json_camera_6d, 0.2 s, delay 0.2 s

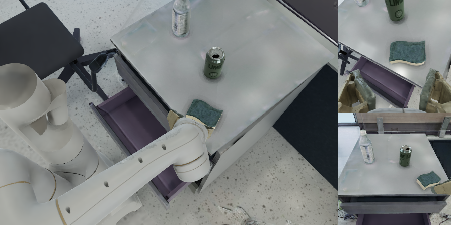R 65 26 922, 12 -25 96, 91 41 0, 115. Camera 947, 0 -42 -91
{"arm": {"position": [0.065, 0.026, 0.922], "rotation": [0.397, -0.875, -0.277, 0.910, 0.415, -0.005], "gripper": 0.115}}

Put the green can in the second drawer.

{"arm": {"position": [0.105, -0.091, 0.917], "rotation": [0.273, -0.947, -0.170, 0.956, 0.286, -0.056], "gripper": 0.115}}
